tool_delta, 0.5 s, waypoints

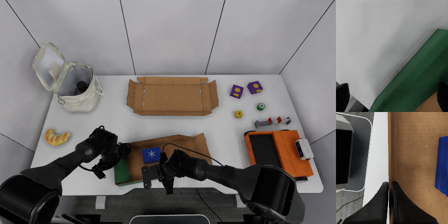R -23 806 163, -24 97 2, -18 -7 98, 3. L -208 795 203, -7 99 -10, 67 12 73, 98. Camera 856, 0 87 49, 100 0 0

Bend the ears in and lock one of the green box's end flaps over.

R482482517508493503497 L513496510483504551501
